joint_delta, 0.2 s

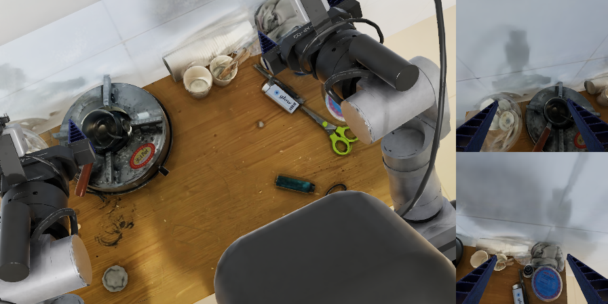R joints -11 -8 -7 -138 -13 86 -93, 443 -230 235, 81 10 -58, 14 -99 3, 103. L joints -9 9 7 -137 16 83 92, 443 213 235, 81 -14 -57, -17 -99 1, 103. Camera 147 25 1113, 15 -8 -99, -44 -90 0

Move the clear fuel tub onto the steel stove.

R545501496488481460483500
